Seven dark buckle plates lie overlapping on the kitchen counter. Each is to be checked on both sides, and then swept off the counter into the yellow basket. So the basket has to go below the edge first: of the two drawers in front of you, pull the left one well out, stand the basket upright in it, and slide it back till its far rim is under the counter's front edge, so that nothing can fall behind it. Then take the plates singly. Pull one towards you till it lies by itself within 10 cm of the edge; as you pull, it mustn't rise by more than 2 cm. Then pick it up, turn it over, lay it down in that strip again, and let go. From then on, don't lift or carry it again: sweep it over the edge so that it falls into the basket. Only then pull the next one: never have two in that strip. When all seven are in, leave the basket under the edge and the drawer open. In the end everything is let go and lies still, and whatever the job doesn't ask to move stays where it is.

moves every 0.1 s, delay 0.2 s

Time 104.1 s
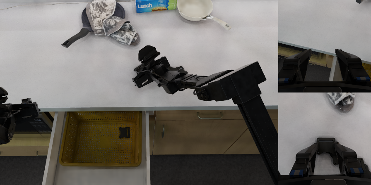C560 R496707398461562568580487558039 L397683348481559578597499524058

R498499500
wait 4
R500500495
R499500489
R497500475500501501490
R496501463
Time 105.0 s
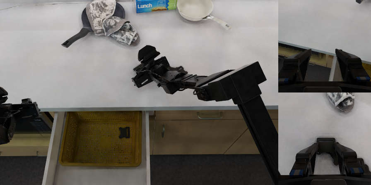C560 R496707398460561568580487558039 L397683348481559578597499524058

R495501469500501502490
R495502467
R498504463500502501490
R499503466
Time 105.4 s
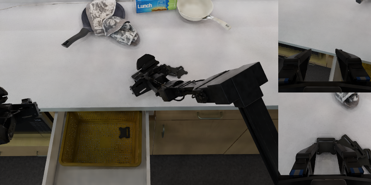C560 R494706388460560569581489557039 L397683348481559578597499524058

R490503466500503502490
R484505465500504504490
R487505474500503503490
R480506482500504503490
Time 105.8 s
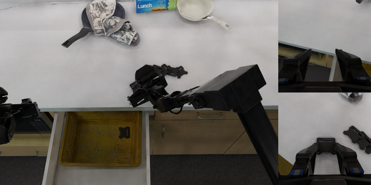C560 R492706377460558571583491554039 L397683348481559578597499524058

R477506489501505504490
R476509491500506505490
R482513490500503502490
R487515492499503501490
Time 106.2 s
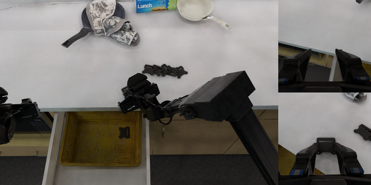C560 R483704371461554574587496550039 L397683348481559578597499524058

R490516494499503501490
R490515495499503501490
R494516494
R499516495
